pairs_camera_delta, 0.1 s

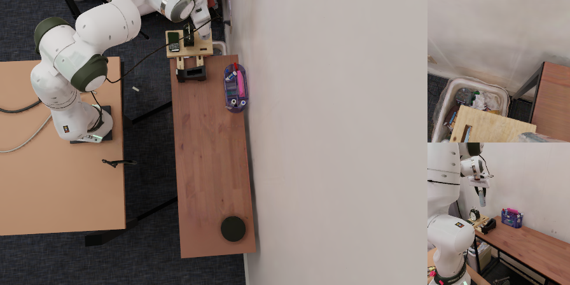R -45 -515 1261, 18 7 98, 31 94 -12, 55. Camera 1456, 1 -14 -99

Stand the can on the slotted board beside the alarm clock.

position x=-1 y=-23 z=+60 rotation rx=-0.1 ry=+0.3 rz=-0.4 grip=-5
